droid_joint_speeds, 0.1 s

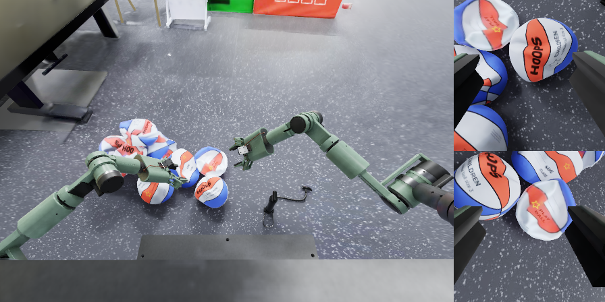R joints 135 -83 -116 -63 54 67 -81, 609 -30 317, 20 55 -81, 88 27 40, 59. L joints 76 86 -60 -101 -21 68 8, 532 186 316, 35 -45 -82, -83 -56 -5, 60. Torso joints 190. Base. Camera 107 2 1057, 59 0 -81, 0 -100 0

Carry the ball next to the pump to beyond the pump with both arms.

[0.00, 0.00, 0.00, 0.00, 0.00, 0.00, 0.00, 0.22, 0.00, 0.00, 0.00, 0.00, 0.00, 0.00, 0.00, 0.21, -0.070, 0.000, 0.000, 0.00]
